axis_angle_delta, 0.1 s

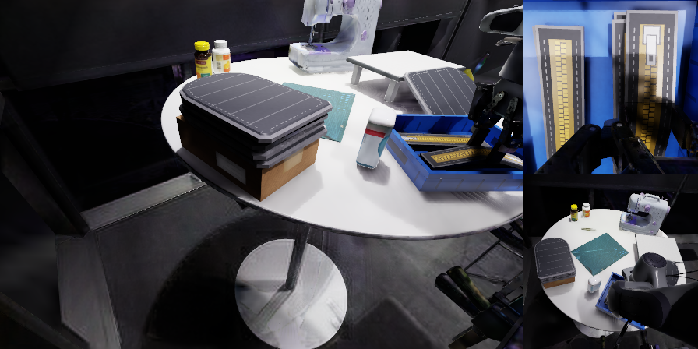R 384 -12 49, -3 1 -100, -85 52 3, 43. Camera 289 508 273, 64 -44 -63, -54 -84 4

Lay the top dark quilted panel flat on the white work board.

position: 1.1 -0.1 -1.0; rotation: -0.44 -0.72 0.54 1.8; gripper: 0.3
